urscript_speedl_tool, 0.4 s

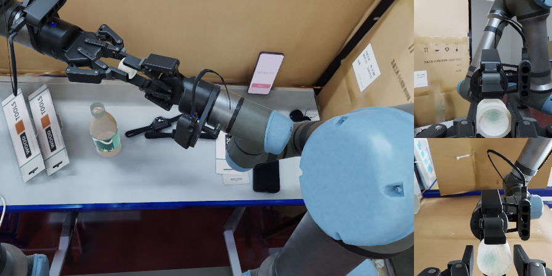R -69 497 379, -93 0 37, 0 -100 0, 46. L -75 496 381, 93 -1 -37, -37 0 -93, 35. Camera 825, 14 89 44, 99 -16 0

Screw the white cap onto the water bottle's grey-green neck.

speedl(in_tool([0.000, 0.000, 0.000, 0.00, 0.00, 0.00]), a=5) # right
rq_move(255) # right
speedl(in_tool([0.000, 0.000, 0.000, 0.00, 0.00, 0.00]), a=5) # left
rq_move(255) # left
